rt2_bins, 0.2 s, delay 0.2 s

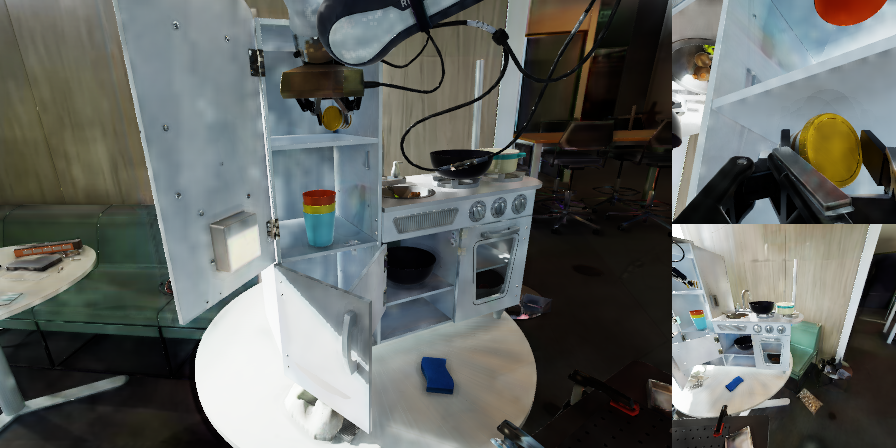R 636 202 200, 57 -41 -71, 60 80 1, 54. Camera -43 549 218, 85 -43 -31, -46 -89 -3

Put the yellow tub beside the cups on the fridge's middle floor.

0 111 128 128 134 125 134 215
